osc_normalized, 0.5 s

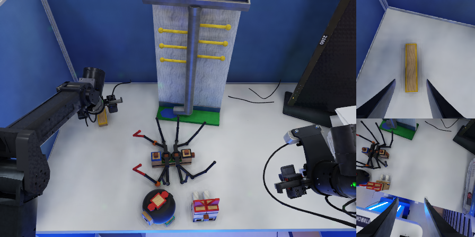R 242 -264 218, 52 14 -84, 21 -98 -3, 49. L 593 256 60, 55 13 -82, 24 -97 1, 57. Camera -2 2 703, 65 -3 -76, -3 -100 1

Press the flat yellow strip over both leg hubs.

[-0.098, -0.051, -0.015, -0.020, -0.052, 0.009, -0.13, 0.043, 0.011, -0.067, -0.004, 0.000, 0.014, -0.31]
